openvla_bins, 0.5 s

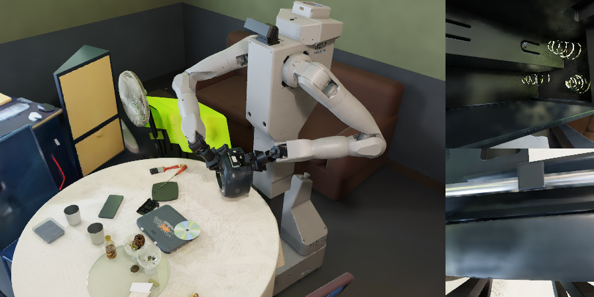R -15 88 2029, 52 52 68, 18 71 -68, 52. L 131 88 2057, -66 32 68, -12 -94 33, 50. Camera 1364, 0 -83 -56

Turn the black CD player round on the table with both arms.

137 126 127 129 131 122 147 122 126 123 128 122 133 146
